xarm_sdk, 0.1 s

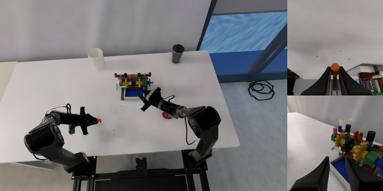R 347 -30 162, 63 75 -19, 77 -64 3, 29. L 230 249 74, 16 -64 -75, 97 22 1, 14. Camera -124 -39 979, 49 0 -87, -5 -100 -3
right.set_servo_cartesian([347.4, -30.2, 162.2, 169.6, -79.2, 60.7])
right.set_gripper_position(247)
left.set_servo_cartesian([230.3, 248.5, 74.0, 178.9, 41.4, 102.3])
left.set_gripper_position(122)

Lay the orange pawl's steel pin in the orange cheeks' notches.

right.set_servo_cartesian([347.2, -30.2, 162.2, 169.5, -79.1, 60.9])
right.set_gripper_position(251)
left.set_servo_cartesian([240.2, 250.2, 102.5, 175.1, 37.3, 93.6])
left.set_gripper_position(0)
